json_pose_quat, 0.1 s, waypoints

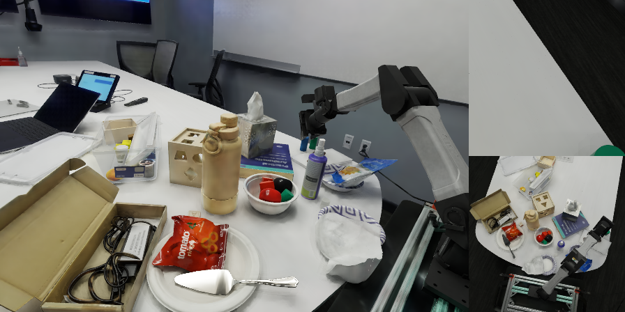R 537 -344 63, 65 -47 -60, -54 -84 7, 43. Camera 74 569 429, 62 -65 -44, -70 -71 7
{"arm": {"position": [0.537, -0.344, 0.063], "rotation": [0.154, 0.863, -0.240, 0.417], "gripper": 0.043}}

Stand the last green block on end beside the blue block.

{"arm": {"position": [0.501, -0.319, 0.098], "rotation": [0.154, 0.863, -0.239, 0.417]}}
